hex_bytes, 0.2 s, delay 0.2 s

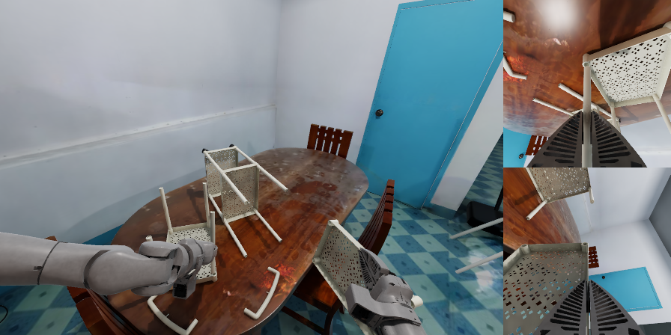R 331 481 412, 16 12 98, 22 -97 8, 2. L -133 568 501, 13 67 73, -99 1 17, 13. Base. Camera 729, 1 45 89, 100 -1 0

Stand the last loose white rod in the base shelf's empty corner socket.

800800800800800800FFF8307FE8158047F9804FFF800800800
